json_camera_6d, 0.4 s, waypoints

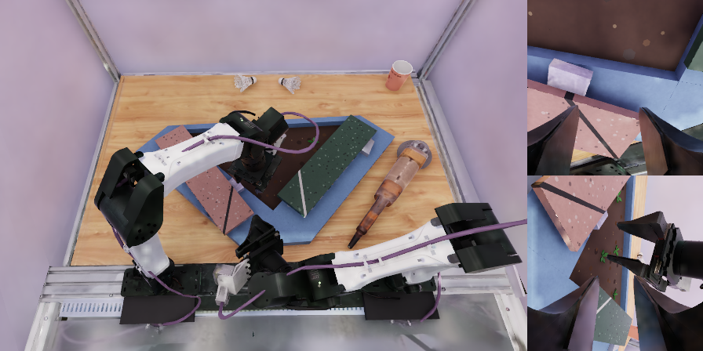R -19 123 700, -59 -46 66, -6 -79 -61, 32. L -35 19 817, 7 28 96, 85 48 -20, 56. Camera 838, 0 -46 -89
{"right": {"position": [-0.019, 0.123, 0.700], "rotation": [-0.804, 0.401, -0.440, -0.061, -0.791, -0.608], "gripper": 0.032}, "left": {"position": [-0.035, 0.019, 0.817], "rotation": [0.518, -0.831, 0.203, 0.852, 0.482, -0.204], "gripper": 0.056}}

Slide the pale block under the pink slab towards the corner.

{"right": {"position": [-0.067, 0.154, 0.712], "rotation": [-0.788, 0.476, -0.391, -0.040, -0.672, -0.739], "gripper": 0.032}, "left": {"position": [-0.036, 0.005, 0.824], "rotation": [0.619, -0.762, 0.191, 0.775, 0.551, -0.309], "gripper": 0.062}}
